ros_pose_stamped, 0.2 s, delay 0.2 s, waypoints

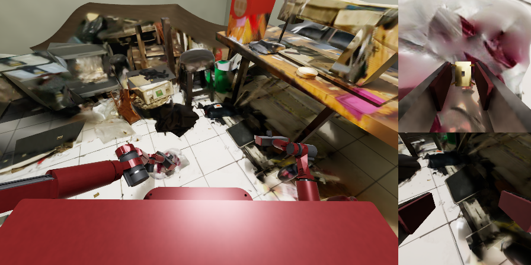R 627 -428 321, 73 0 -69, 0 -100 1, 92. L 563 210 58, 29 -27 -92, -67 -74 1, 30. Base. Camera 96 -1 1050, 61 0 -79, 1 -100 1
right_pose: {position: {x: 0.6271, y: -0.4280, z: 0.3207}, orientation: {x: 0.918, y: 0.000, z: 0.396, w: 0.003}}
right_gripper: {position: 0.0918}
left_pose: {position: {x: 0.5631, y: 0.2102, z: 0.0577}, orientation: {x: 0.914, y: -0.351, z: 0.189, w: 0.077}}
left_gripper: {position: 0.0298}
base: {forward: 0.0000, left: 0.0000, turn_left: 0.000}

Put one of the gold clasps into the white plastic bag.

right_pose: {position: {x: 0.6271, y: -0.4270, z: 0.3206}, orientation: {x: 0.917, y: -0.001, z: 0.398, w: 0.004}}
left_pose: {position: {x: 0.5648, y: 0.2118, z: 0.0444}, orientation: {x: 0.913, y: -0.353, z: 0.189, w: 0.076}}
left_gripper: {position: 0.0182}
